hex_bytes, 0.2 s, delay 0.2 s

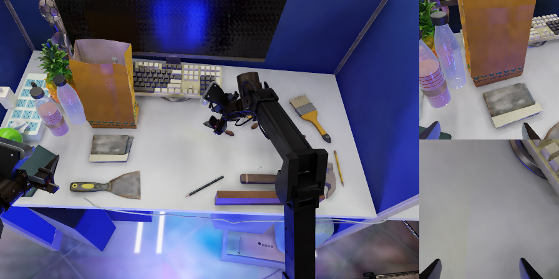R 86 773 546, -60 76 26, 41 2 91, 60. L -326 645 314, 27 34 90, 96 0 -28, 62. Camera 846, 9 86 51, 99 -10 0

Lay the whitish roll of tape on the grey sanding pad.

7199507B677B7D18A350C8008008008008008004E0
